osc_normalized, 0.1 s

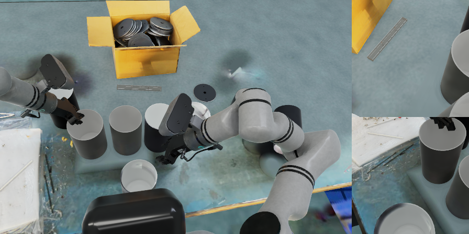R 286 -113 231, 24 40 -88, 86 -50 0, 37. L 469 114 181, 27 -41 -87, -90 -42 -8, 7. Camera -19 -9 889, 52 -20 -83, -19 -97 12

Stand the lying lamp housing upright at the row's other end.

[-0.009, 0.008, 0.003, 0.002, 0.004, 0.012, -0.16, 0.001, 0.004, -0.018, 0.001, 0.021, 0.018, 1.00]
